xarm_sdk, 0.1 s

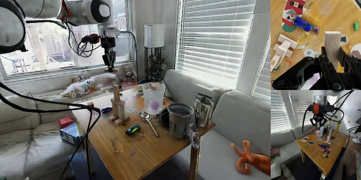R 572 204 213, 2 0 -100, 83 56 1, 25. Camera 127 -451 416, 63 67 -39, 72 -70 -4
arm.set_servo_cartesian([571.9, 203.9, 213.2, 179.2, 0.4, 124.2])
arm.set_gripper_position(240)

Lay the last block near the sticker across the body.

arm.set_servo_cartesian([520.5, 163.3, 242.4, 180.2, 0.0, 112.1])
arm.set_gripper_position(2)
